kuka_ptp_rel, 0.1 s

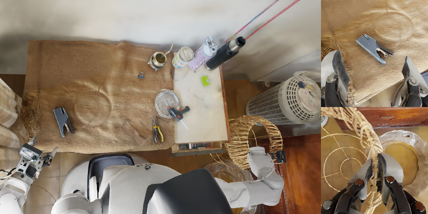R joints -30 2 -33 -60 78 32 -20, 77 -872 -23, -17 -76 -63, -99 12 12, 5. L joints 158 -70 -131 -129 56 -45 0, 247 345 170, 82 -47 -33, -49 -87 0, 84. Camera 174 215 1265, 18 -31 -93, -7 -95 30

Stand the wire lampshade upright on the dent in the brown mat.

R: PTP_REL {A1 -0.01, A2 -0.10, A3 -0.04, A4 0.12, A5 0.14, A6 0.09, A7 0.04}
R: GRIP(0.0)
L: GRIP(85.1)
